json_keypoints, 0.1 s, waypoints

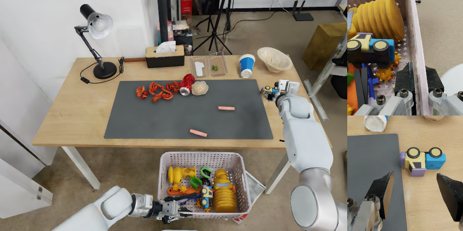R 727 -438 108, 82 -13 -55, -14 -99 2, 51. L 214 -29 -18, 4 -82 -57, -99 3 -10, 4. Camera -3 -14 863, 62 5 -78, 2 -100 -5
{"right": {"points": [627.8, -422.3, 174.9, 731.5, -402.7, 107.7, 721.5, -473.0, 109.2]}, "left": {"points": [210.1, 69.0, 51.0, 202.5, -29.0, -18.8, 226.1, -29.7, -16.5]}}

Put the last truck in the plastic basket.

{"right": {"points": [640.8, -428.1, 171.8, 745.4, -408.9, 105.7, 734.2, -480.1, 106.5]}, "left": {"points": [210.5, 69.0, 50.8, 204.9, -29.2, -18.7, 224.8, -29.7, -16.7]}}
